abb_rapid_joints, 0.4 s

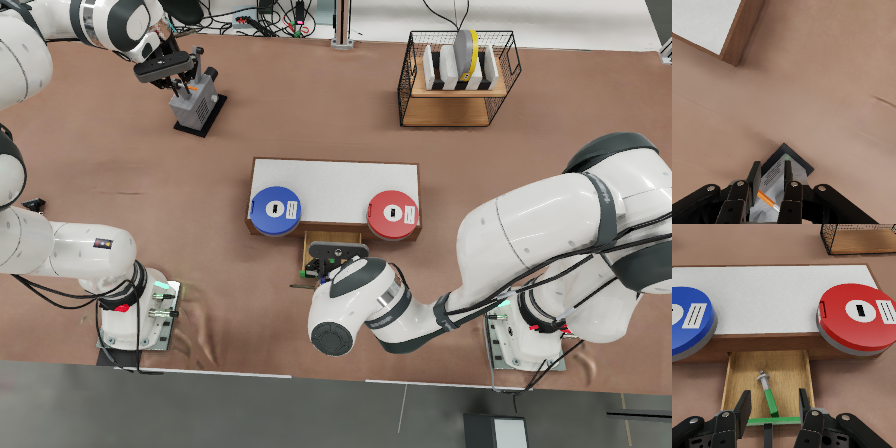R joints 77 8 21 -127 -49 115 130, 65 -14 186, 65 -3 -76, -2 -100 3, 48. L joints -1 -14 -12 -130 -3 117 142, 467 415 296, -1 0 -100, -44 90 0, 26. Camera -248 -16 1116, 40 1 -92, 5 -100 1
T_ROB_R: MoveAbsJ [77.3,8.3,21.0,-127.2,-49.1,114.7,129.6], vmax, fine, tool0;
T_ROB_R: g_MoveTo 47.8;
T_ROB_L: MoveAbsJ [-1.1,-14.3,-12.5,-129.9,-2.7,116.8,142.3], vmax, fine, tool0;
T_ROB_L: g_MoveTo 25.9;

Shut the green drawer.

T_ROB_R: MoveAbsJ [80.8,19.3,23.8,-122.5,-58.1,109.5,141.4], vmax, fine, tool0;
T_ROB_R: g_MoveTo 47.2;
T_ROB_L: g_MoveTo 25.7;
